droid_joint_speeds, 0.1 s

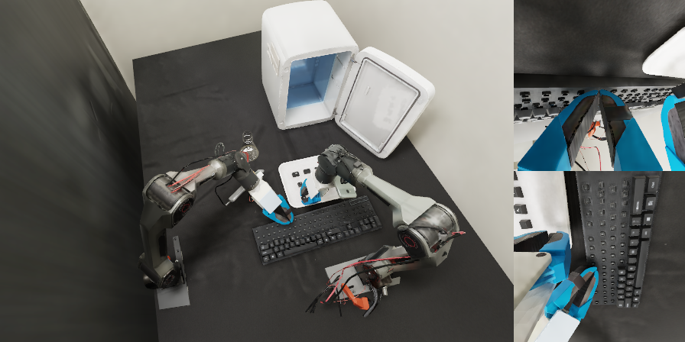R joints 16 86 -62 0 66 -110, 246 -139 56, 4 3 -100, -98 -19 -4, 14. L joints 35 114 -70 -51 61 93, 173 -76 31, -40 -56 -73, 64 -74 22, 0. Camera -135 26 955, 48 0 -88, -2 -100 -2

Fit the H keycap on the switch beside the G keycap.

[0.65, -0.77, 0.64, 0.02, 0.04, 0.49, 0.94, 0.00, -0.04, 0.05, -0.02, -0.04, 0.04, 1.00]
